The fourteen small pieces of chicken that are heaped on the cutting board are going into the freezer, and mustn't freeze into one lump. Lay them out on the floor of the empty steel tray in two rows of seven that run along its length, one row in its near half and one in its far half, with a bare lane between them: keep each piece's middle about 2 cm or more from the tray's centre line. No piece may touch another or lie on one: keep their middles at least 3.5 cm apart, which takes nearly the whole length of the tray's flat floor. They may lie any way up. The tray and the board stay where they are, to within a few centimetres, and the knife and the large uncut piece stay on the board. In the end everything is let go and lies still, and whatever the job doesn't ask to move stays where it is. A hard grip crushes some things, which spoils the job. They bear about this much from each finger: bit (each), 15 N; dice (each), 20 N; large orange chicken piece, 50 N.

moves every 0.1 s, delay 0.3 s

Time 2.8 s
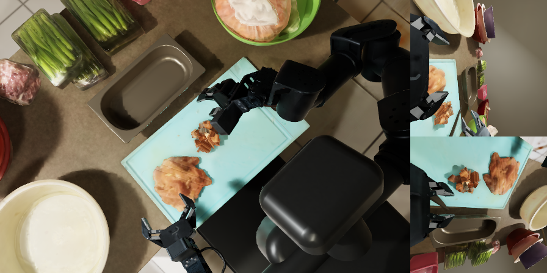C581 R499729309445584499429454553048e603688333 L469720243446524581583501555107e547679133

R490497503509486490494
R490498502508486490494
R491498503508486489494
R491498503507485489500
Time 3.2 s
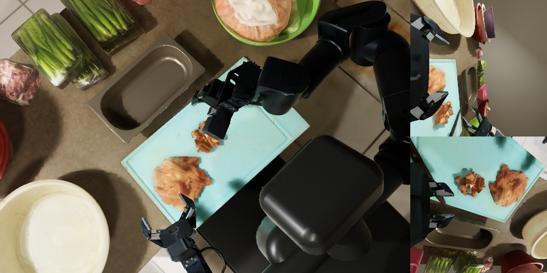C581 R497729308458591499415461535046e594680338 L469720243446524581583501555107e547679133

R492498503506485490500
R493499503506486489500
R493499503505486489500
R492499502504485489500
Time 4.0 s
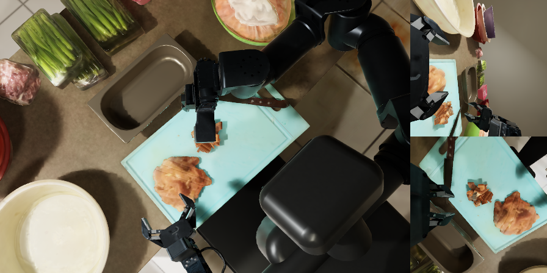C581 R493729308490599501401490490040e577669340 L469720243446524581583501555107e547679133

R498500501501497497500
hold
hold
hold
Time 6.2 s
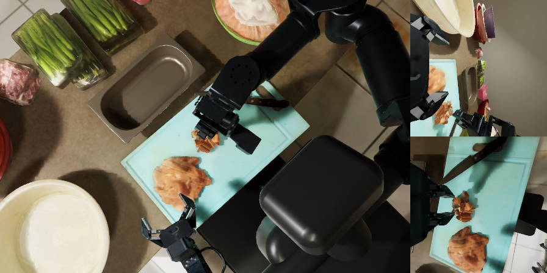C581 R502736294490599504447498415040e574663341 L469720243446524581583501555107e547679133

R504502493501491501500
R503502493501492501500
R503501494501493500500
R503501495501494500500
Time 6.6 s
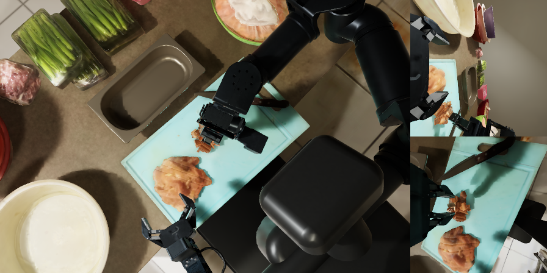C581 R504737291488599505459499409040e573662341 L469720243446524581583501555107e547679133

R501500497500496501500e501505499
Re502505499
hold
hold
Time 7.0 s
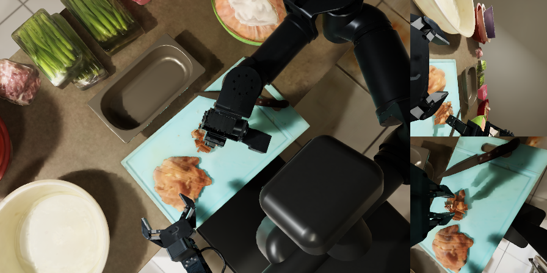C581 R505737289487599505467500406040e572662341 L469720243446524581583501555107e547679133

hold
R502502499
R505504498
R510509496
R513513495
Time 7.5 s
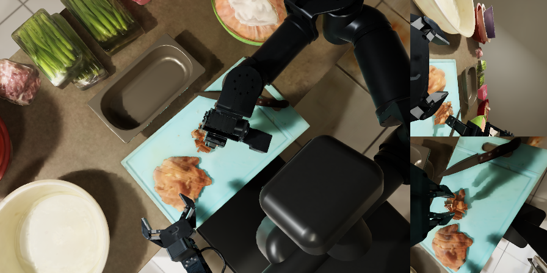C581 R506737289486599505467500406040e574664341 L469720243446524581583501555107e547679133

R512516495
R508516496
R504516498
R501515500
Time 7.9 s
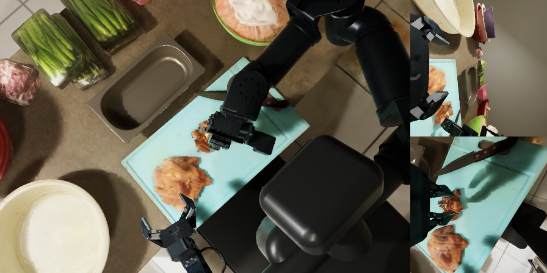C581 R509741288486599505467500406040e575665341 L469720243446524581583501555107e547679133

R500511500
R500507499
R500503499500500499495
R500502500500500499495
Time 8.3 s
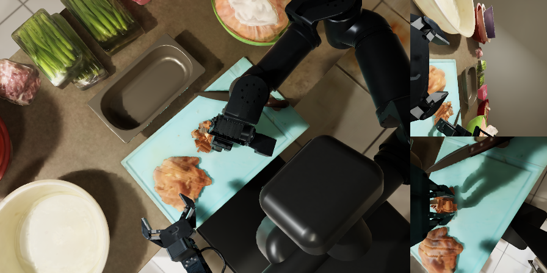C581 R510746288486599505467500406040e576668340 L469720243446524581583501555107e547679133

R500501500500500500490
R500500500500500500490
R500500499500500500490
R500500499500500500490
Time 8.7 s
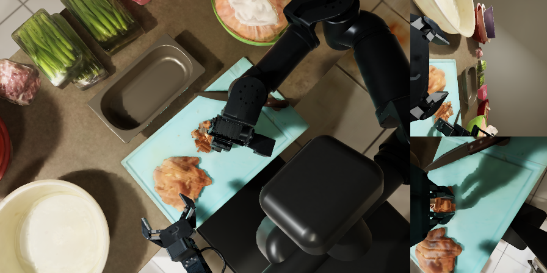C581 R510747288487599505467500406034e575668340 L469720243446524581583501555107e547679133

R500500500500500500490
R500500500500500500490
R500500500500500500490
R500500500500500500490
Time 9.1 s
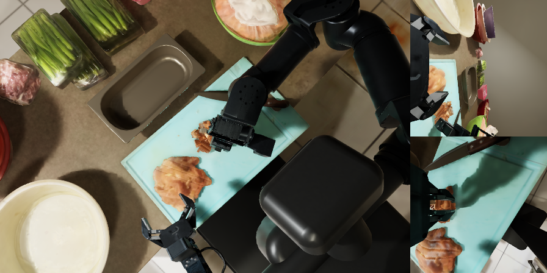C581 R510747288487599504467500406023e575668340 L469720243446524581583501555107e547679133

R500500500500500500490
R500500500500500500495
R500500500500500500495
R501496500500500500495
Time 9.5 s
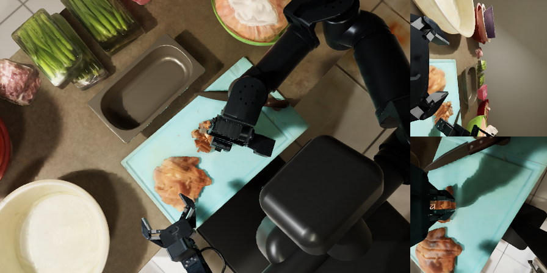C581 R510747288487599504467500406021e575668340 L469720243446524581583501555107e547679133

R501492500500500500505
R501483501
R500475501500501501500
R496474508500505500500
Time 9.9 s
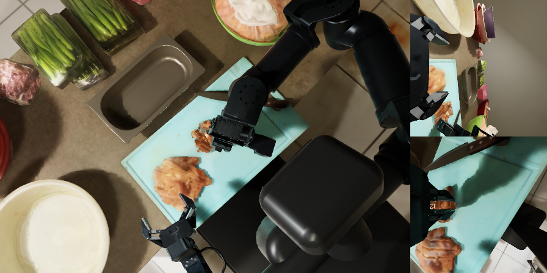C581 R510746287488599504467500406021e575667340 L469720243446524581583501555107e547679133

R492476515499509499500e506494503
R484482525499513499500e505497502
R480489530498516499500
R486494523498512499500
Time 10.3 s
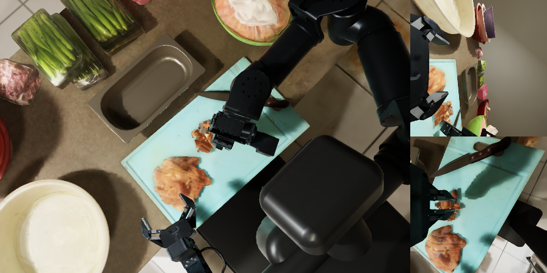C581 R510737290489599504461500408021e577665341 L469720243446524581583501555107e547679133

R486494524499512499500
R484494526499514498500
R484494525499513498500
R487495519499510499500
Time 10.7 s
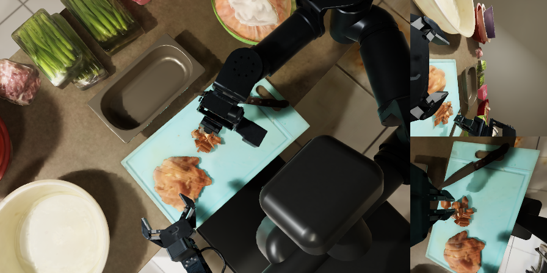C581 R503734300493600503443499418021e577663342 L469720243446524581583501555107e547679133

R489496516500509499500
R490496514500508499500
R492496511499506499500
R493497510499505500500
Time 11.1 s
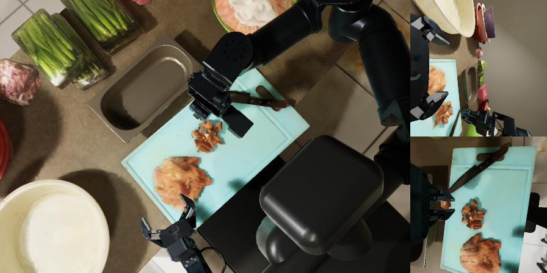C581 R499733307496600503433499426021e576662342 L469720243446524581583501555107e547679133

R495497507500503500500
R495498506500503500500
R495497506500504500500e498504499
R495497507500504500500
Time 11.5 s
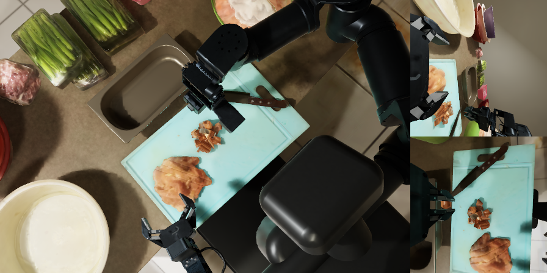C581 R497732311497600502428499431021e575662342 L469720243446524581583501555107e547679133

R495499505499503500500
R497500504
hold
hold
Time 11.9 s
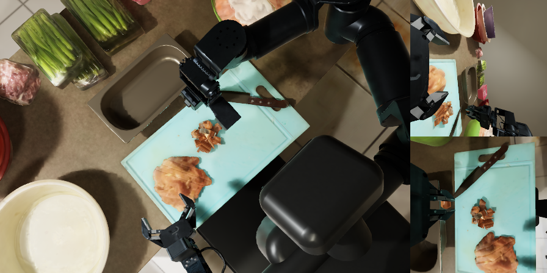C581 R495731313497600502424499434021e575663341 L469720243446524581583501555107e547679133

hold
R497499502500503500500
R496499505501505499500
R492500512501510499500
R488500518501515500500
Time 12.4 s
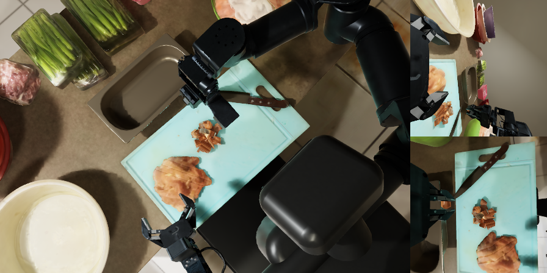C581 R494731314497600502423499436021e574663341 L469720243446524581583501555107e547679133

R485500523502518500500
R484500523502519499500
R483500524502520499500
R482500524503520500500
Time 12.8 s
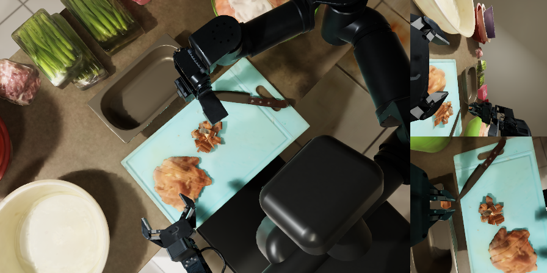C581 R490731321499600505412501452021e572663340 L469720243446524581583501555107e547679133

R482500524503520500500
R483500523503519500500
R483500524503519501500
R483500524503520501500
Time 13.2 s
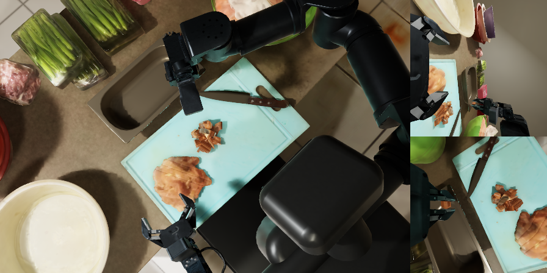C581 R483731331501600508402503479021e567664338 L469720243446524581583501555107e547679133

R483500524503520501500
R482501524503519501500
R485507521503516501500
R488513519503514501500
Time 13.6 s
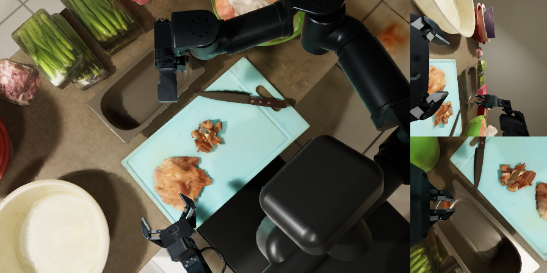C581 R477731341503599512400502507021e560665334 L469720243446524581583501555107e547679133

R494522513501508500500
R498526507500504500500
R501525504
R502521503
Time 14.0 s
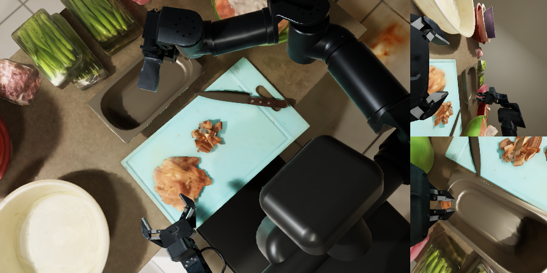C581 R471735349504599515403500526021e554666330 L469720243446524581583501555107e547679133

R502517503
R501513502
R501510501
R501509501
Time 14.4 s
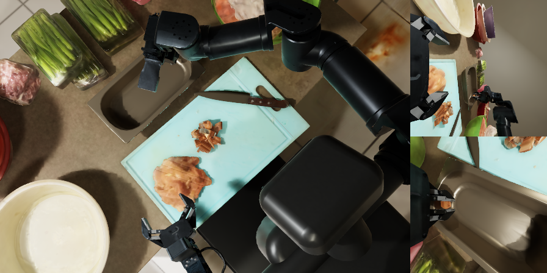C581 R472744350504599514404500527021e552669327 L469720243446524581583501555107e547679133

R501507501
R501507501
R500507501
R501507501
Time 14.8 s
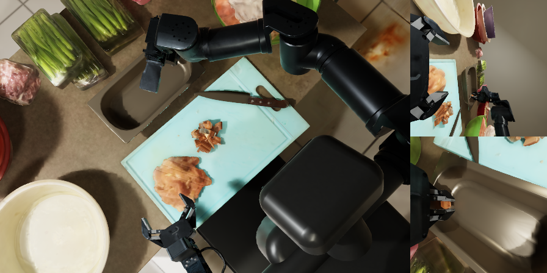C581 R472747350504599514404500527021e551671326 L469720243446524581583501555107e547679133

R501505501501500500514
R500503501501500500510
R500501500500500499506
hold
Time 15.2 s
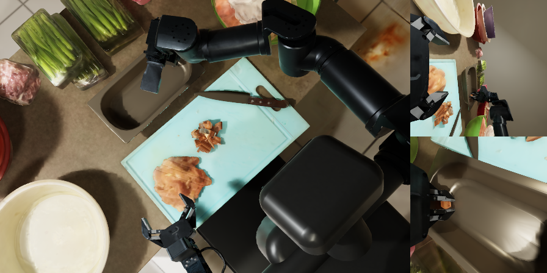C581 R472749351504599515404500527024e551672325 L469720243446524581583501555107e547679133

hold
hold
hold
R500496500
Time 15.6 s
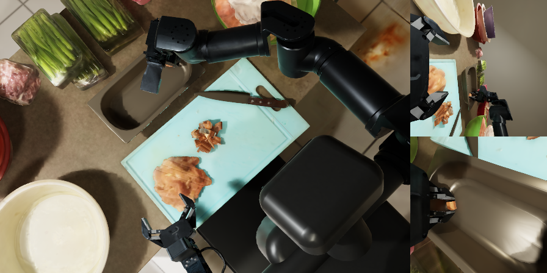C581 R472750351505599515404501527030e550672325 L469720243446524581583501555107e547679133

R500492499
R499480498500500501507
R498470496500500501507
R498465493500498500508
R499465489499495500500
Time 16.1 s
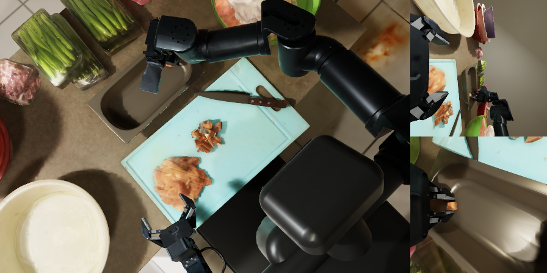C581 R472746350505599515404501527032e551670326 L469720243446524581583501555107e547679133

R503475483498490499500
R506484479497486498500
R509494474496483497500
R510498473496481497500
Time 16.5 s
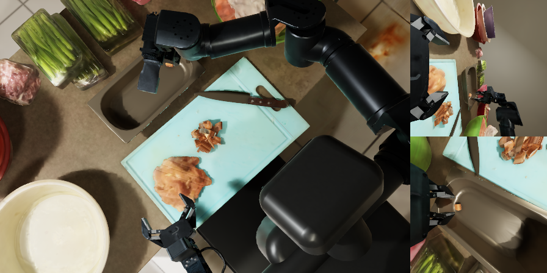C581 R473734345505599514402502520039e554666330 L469720243446524581583501555107e547679133

R511500473496480497500
R511500473496481497500
R511500473495481497500
R511500472495481498500
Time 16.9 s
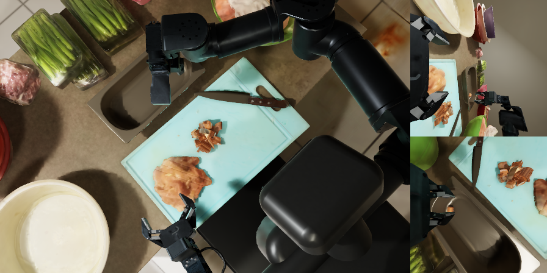C581 R476733334506599509400507493039e558665333 L469720243446524581583501555107e547679133

R511499473496481498500e502492504
R511500472496481498500e500491503
R510500474496481498500
R510502473495481498500
